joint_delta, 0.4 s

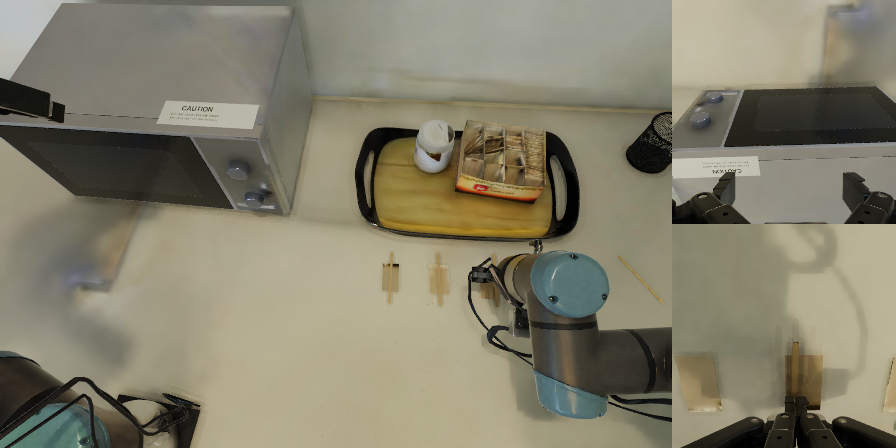R joints 101 -81 145 -176 -93 8, 398 -201 29, 37 2 -93, -5 100 0, 3. L joints 73 -126 112 -103 -81 -15, 375 466 430, 49 1 -87, 0 100 1, 88. Camera 96 4 778, 44 14 -89, 17 -98 -8

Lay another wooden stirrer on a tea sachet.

R515516504482498509497 L500500500500500500501
